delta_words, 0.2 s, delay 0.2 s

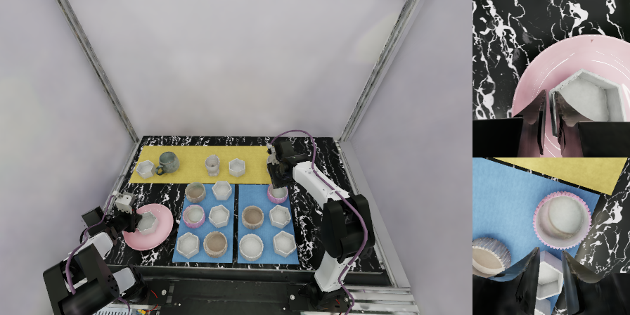R 156 767 501, -12 89 45, 96 -1 28, 24. L -423 835 400, 24 52 82, 96 1 -29, 7. Camera 885, -2 76 65, 100 2 0

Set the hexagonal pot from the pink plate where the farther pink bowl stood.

R right 29 down 5 near 8 tipaway 1 cw 5 tipleft 1 open 1 L right 2 up 63 near 5 tipnear 1 tipright 1 close 7
